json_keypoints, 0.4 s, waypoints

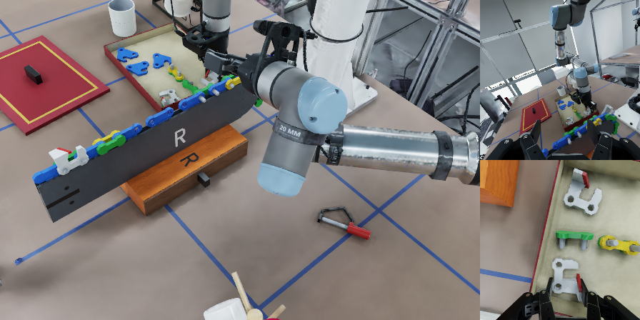R 212 -233 15, 0 0 -100, 13 -99 0, 52. L 425 56 349, -19 -92 -33, -90 30 -32, 86. Camera 936 621 904, -47 -46 -75, -75 66 7
{"right": {"points": [211.8, -233.6, 134.9, 207.0, -197.2, 15.0, 216.2, -268.9, 14.7]}, "left": {"points": [447.8, 166.5, 388.5, 377.5, 71.5, 331.6, 472.3, 39.7, 365.9]}}

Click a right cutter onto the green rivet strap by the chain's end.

{"right": {"points": [212.5, -235.1, 148.5, 209.5, -218.1, 28.7, 213.8, -250.2, 28.4]}, "left": {"points": [444.5, 174.3, 386.3, 373.2, 75.7, 337.5, 473.7, 49.7, 357.7]}}
